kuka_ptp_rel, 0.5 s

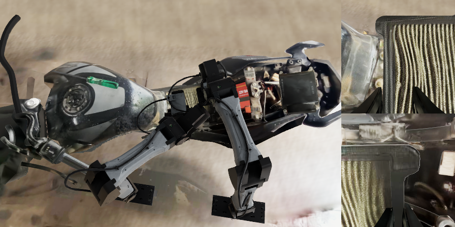R joints 24 110 114 -75 2 7, 395 -58 953, 30 10 -95, 30 -95 0, 11. L joints -44 89 78 -52 -37 -54, 331 51 953, 68 19 -71, 31 -95 5, 31. Camera 30 -32 1821, 30 12 -95, 14 -99 -8

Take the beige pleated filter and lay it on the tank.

R: PTP_REL {A1 0.03, A2 -0.14, A3 -0.21, A4 0.04, A5 0.01, A6 0.03}
R: GRIP(0.0)
L: PTP_REL {A1 0.61, A2 0.86, A3 -0.13, A4 -0.13, A5 0.74, A6 0.36}
L: GRIP(30.2)
